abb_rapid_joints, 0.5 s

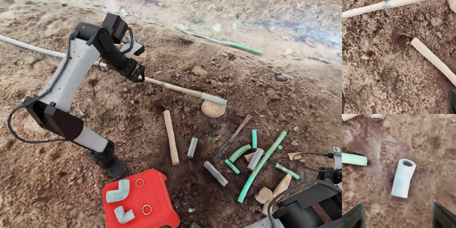R joints -29 122 105 -54 -6 -52, 438 -492 470, 33 -7 -94, 37 -91 20, 67. L joints 13 77 96 -84 7 10, 272 308 669, 44 -2 -90, 2 -100 3, 98. Camera -76 -145 1186, 45 35 -82, 61 -80 0
T_ROB_R: MoveAbsJ [-29.4,122.3,105.2,-53.7,-6.3,-52.0], vmax, fine, tool0;
T_ROB_R: g_MoveTo 66.6;
T_ROB_L: MoveAbsJ [13.4,76.9,96.3,-84.1,6.7,10.2], vmax, fine, tool0;
T_ROB_L: g_MoveTo 98.2;

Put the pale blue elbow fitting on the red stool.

T_ROB_R: MoveAbsJ [-31.1,140.3,121.1,-57.3,-6.3,-40.1], vmax, fine, tool0;
